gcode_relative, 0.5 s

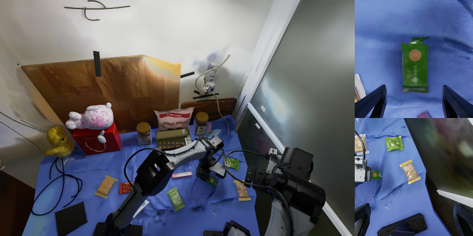R 149 -307 305, 43 -21 -88, -32 -94 7, 98. L 274 -157 60, -10 -25 -96, -94 35 0, 68. Camera -84 5 864, 67 1 -74, 6 -100 3

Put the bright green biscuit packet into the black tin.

T2 G91 G1 X-5.6 Y-8.1 Z-16.7 A-0.1 B0.0 C0.1 S67.8
